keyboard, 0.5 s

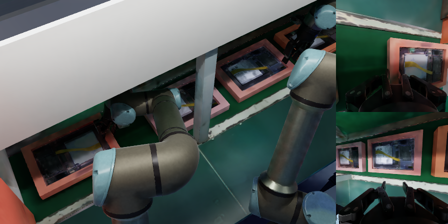R 499 1114 1020, -27 95 -16, 81 31 50, 57. L -232 1205 721, -27 95 -15, -82 -31 -48, 36. Camera 1275, 0 83 56, 100 0 0

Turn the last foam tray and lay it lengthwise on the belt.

L> a3 r9 s3 q17 x36
